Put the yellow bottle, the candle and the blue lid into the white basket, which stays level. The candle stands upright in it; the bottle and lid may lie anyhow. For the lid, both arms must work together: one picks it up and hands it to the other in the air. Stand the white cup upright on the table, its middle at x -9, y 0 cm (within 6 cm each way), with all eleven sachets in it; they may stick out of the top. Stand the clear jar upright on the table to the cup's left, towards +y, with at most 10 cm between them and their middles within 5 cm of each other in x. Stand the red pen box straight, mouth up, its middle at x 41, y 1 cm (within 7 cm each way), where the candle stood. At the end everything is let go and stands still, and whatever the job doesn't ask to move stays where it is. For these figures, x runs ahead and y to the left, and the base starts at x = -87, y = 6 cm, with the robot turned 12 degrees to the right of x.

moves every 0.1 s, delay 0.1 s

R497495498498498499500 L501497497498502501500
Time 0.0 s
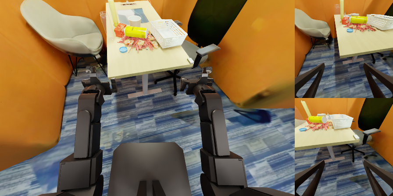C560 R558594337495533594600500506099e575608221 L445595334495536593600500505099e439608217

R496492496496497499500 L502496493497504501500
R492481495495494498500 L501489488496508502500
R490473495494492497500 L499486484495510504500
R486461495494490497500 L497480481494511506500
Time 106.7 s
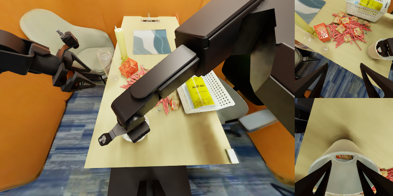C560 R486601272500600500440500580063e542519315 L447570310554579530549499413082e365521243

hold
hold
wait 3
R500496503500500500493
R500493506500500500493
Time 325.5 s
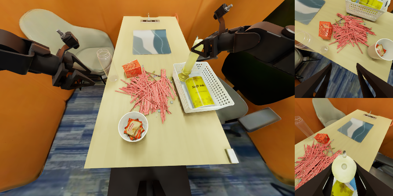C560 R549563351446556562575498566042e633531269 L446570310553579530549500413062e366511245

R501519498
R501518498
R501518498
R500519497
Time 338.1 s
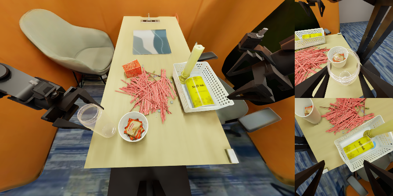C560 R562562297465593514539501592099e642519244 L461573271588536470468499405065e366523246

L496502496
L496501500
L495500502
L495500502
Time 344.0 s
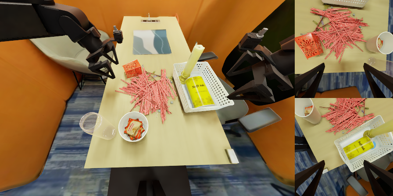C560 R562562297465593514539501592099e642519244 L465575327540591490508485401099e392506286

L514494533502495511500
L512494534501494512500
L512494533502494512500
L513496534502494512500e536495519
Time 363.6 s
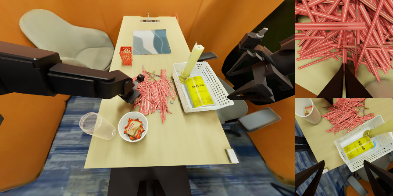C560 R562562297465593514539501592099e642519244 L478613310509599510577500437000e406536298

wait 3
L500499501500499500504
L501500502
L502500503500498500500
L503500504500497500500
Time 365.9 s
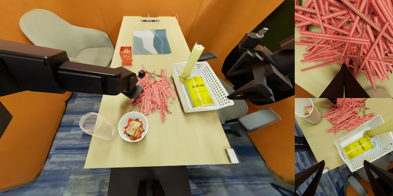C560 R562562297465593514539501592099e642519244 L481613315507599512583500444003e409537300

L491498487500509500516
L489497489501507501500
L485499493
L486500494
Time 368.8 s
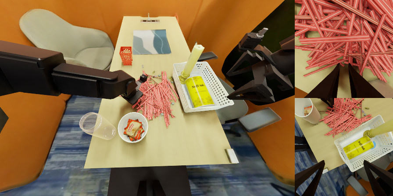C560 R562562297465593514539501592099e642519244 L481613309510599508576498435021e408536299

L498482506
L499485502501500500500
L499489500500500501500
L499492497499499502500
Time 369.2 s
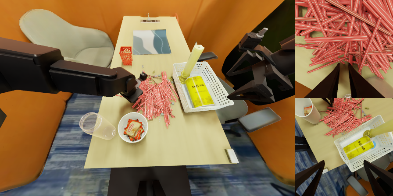C560 R562562297465593514539501592099e642519244 L481610309509599507577498436021e408535300

L501492495499499502500
L504493493499500502500
L503493492498501503500
L502493493498501503500
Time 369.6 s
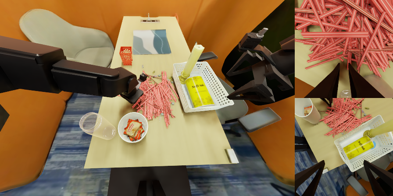C560 R562562297465593514539501592099e642519244 L481610307505600503579498439021e409535301

L501494494499500502500
L501495493499500502500
L501495495
L502495495499502502500
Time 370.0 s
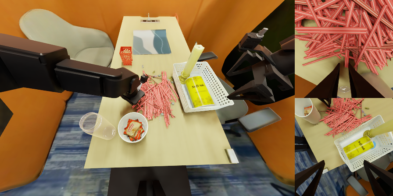C560 R562562297465593514539501592099e642519244 L481610305502600500580499440021e412535302

L500495496
L500495499
L499494501
L499494501
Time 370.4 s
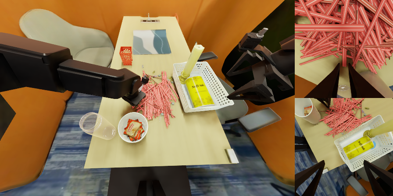C560 R562562297465593514539501592099e642519244 L482610303500600498580499440021e413535303

L499494501
L499494501
L499495501
L499498500
hold
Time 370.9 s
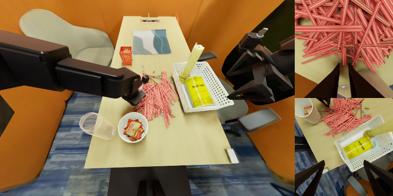C560 R562562297465593514539501592099e642519244 L482608303500600499579500439021e413534303

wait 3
L499502500
L499505498
L498507496500499500500
L498508495
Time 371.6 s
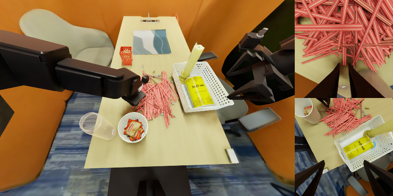C560 R562562297465593514539501592099e642519244 L481609303500600500580500440021e413534303

L499508496
L500510496
L500510497
L500510498
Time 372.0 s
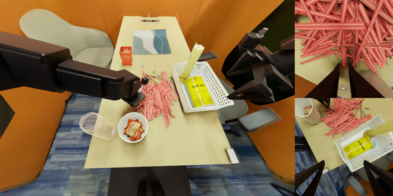C560 R562562297465593514539501592099e642519244 L482610302500600500580500439021e413535303

L499510499
L499510500
L499510501
L499509501
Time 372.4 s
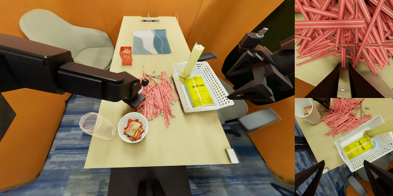C560 R562562297465593514539501592099e642519244 L482612302500600500579500439021e413536303

L498509500
L499508500
L499507501
L499506501
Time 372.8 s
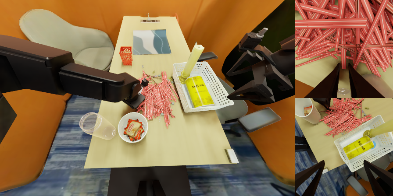C560 R562562297465593514539501592099e642519244 L481613302500600500579500439021e413537302

L499506501
L499506501
L499506501
L499504500
hold
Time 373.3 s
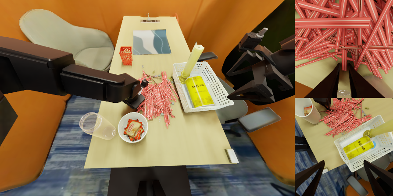C560 R562562297465593514539501592099e642519244 L481614302500600500580500440021e413537302

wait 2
L500500500500499500495
L500500500500499500495
L500500500499500500490
L500500499499500500492
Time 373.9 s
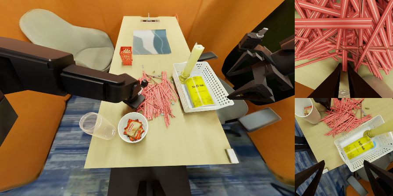C560 R562562297465593514539501592099e642519244 L481614302500600500580500440014e413538302

L500500500500499500493
L500500498500500500495
L500500498499501500495
L500499498
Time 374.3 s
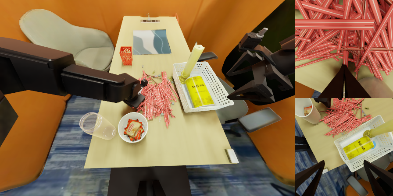C560 R562562297465593514539501592099e642519244 L481614303500600500581500441000e413538302

hold
hold
L500499499500500500505
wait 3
L499496503
L499492506
L501489507
L503487508
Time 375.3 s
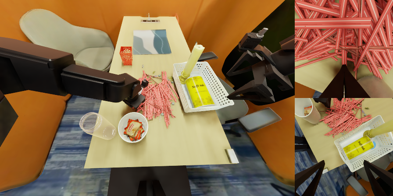C560 R562562297465593514539501592099e642519244 L481614302500600498580499439000e413538302

L508488511
L512492511
L512495510
L511495509
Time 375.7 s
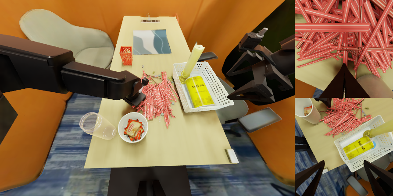C560 R562562297465593514539501592099e642519244 L482613304499600498580500440000e414536303

L508496509
L506498508
L506500507
L505501504
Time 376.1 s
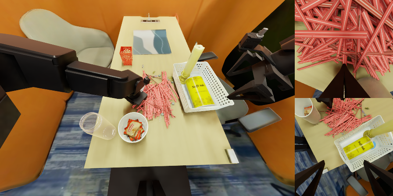C560 R562562297465593514539501592099e642519244 L483613305499600499580500440000e416537303

L505501505
L505501504
L505502503
L505501502
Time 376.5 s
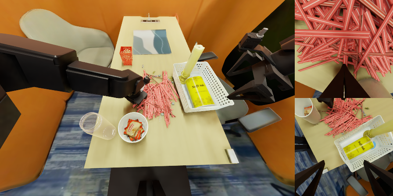C560 R562562297465593514539501592099e642519244 L483613306499600499580500440000e416537304

L505500501
L505500502
L505500502
L504499501
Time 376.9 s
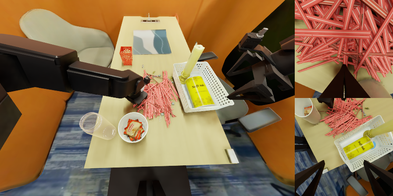C560 R562562297465593514539501592099e642519244 L484614306499600499580500440000e416537304

L502500500
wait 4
L500495503
L499492505
L498487505
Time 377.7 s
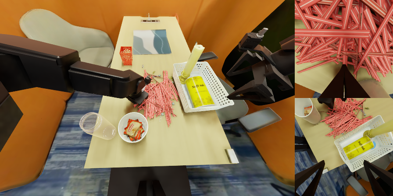C560 R562562297465593514539501592099e642519244 L485614306500600499580500440000e417537304

L497484503
L498481505
L499481505
L503481504
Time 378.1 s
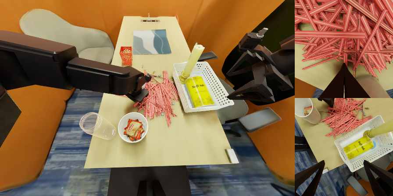C560 R562562297465593514539501592099e642519244 L485609308500600499580500440000e417534304

L507480504
L517478506
L524478506
L530482508502500499500
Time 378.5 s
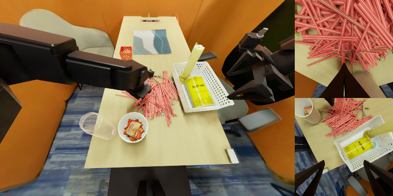C560 R562562297465593514539501592099e642519244 L491603309500600498580499440000e421532306

L533487511503499499500
L533492509e533490510
L529494508502500499500e530490508
L522493511504500500500
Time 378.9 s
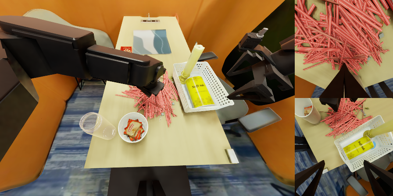C560 R562562297465593514539501592099e642519244 L504601311502600500580498440000e432531310

L509497507
L508497505
L508497505
L511496504501499500500
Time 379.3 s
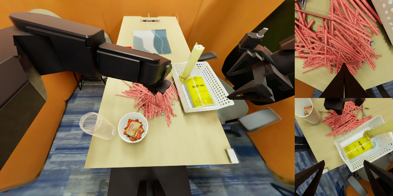C560 R562562297465593514539501592099e642519244 L509601313502600502580499440000e438530311

L509496503
L506496504
L505497504
L506497503501500500500
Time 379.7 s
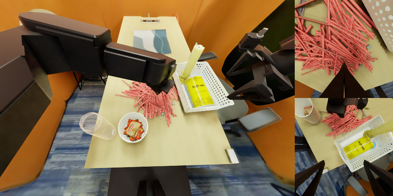C560 R562562297465593514539501592099e642519244 L512601313502600503581500441000e442530312

L507497502
L506497502
L503497503
L500497503e501492501
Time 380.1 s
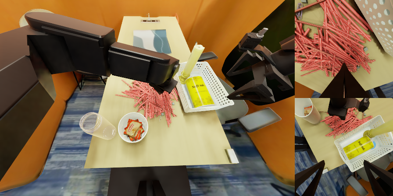C560 R562562297465593514539501592099e642519244 L514601314502600503580500440000e444530312

L499497502
L498495504
L498496503
L498497503
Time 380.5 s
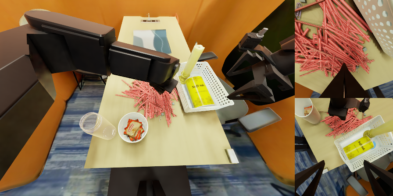C560 R562562297465593514539501592099e642519244 L515600313503600502581499441000e444529312

L498497502
L499498501
hold
hold
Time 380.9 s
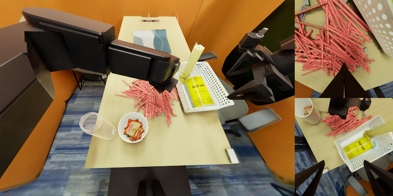C560 R562562297465593514539501592099e642519244 L514600314502600503580500441000e444528312

hold
L501504499
L502508500
L503510499
L504511500
L503513499
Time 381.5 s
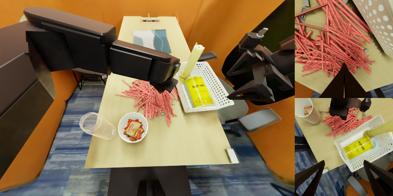C560 R562562297465593514539501592099e642519244 L515601315502600504580501440000e445528312

L501515498
L500513498
L500512499
L501511500
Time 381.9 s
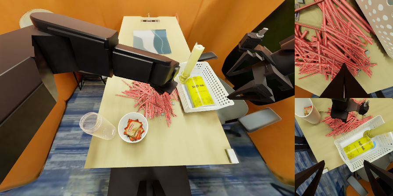C560 R562562297465593514539501592099e642519244 L515604315502600504580501440000e446531312

L500512499
L501511499
L501511498
L501509499
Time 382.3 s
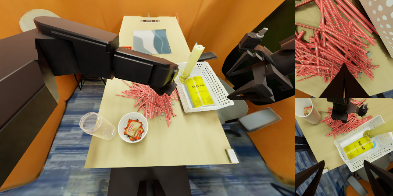C560 R562562297465593514539501592099e642519244 L515607315502600504580501441000e446532312

L501508499
L501506499
L501506499
L501505499
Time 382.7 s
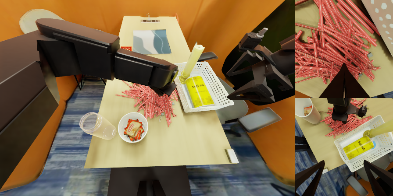C560 R562562297465593514539501592099e642519244 L515607315502600504581501441000e446533312

L501505499
L500503498
hold
hold
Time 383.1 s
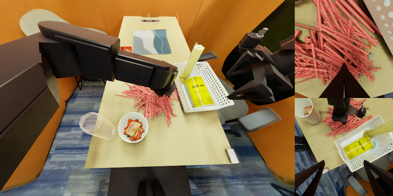C560 R562562297465593514539501592099e642519244 L515609314502600503580500441000e446534312

hold
L500502500
L500504500
L500504500
L500503500
L499503502
L498503504500499500500
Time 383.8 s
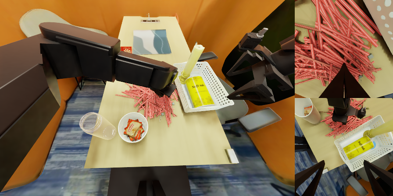C560 R562562297465593514539501592099e642519244 L516609314502600504580500440000e446535312

L496503507
L495503509500497500500
L494502511500496500500
L493502512500495500500
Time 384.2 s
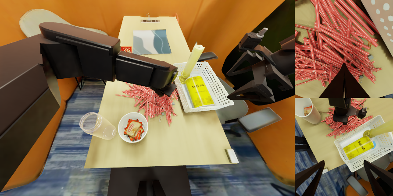C560 R562562297465593514539501592099e642519244 L516609316503600504580500440000e446535312

L494502508500496500500
L495503505
L495502503
L495502503
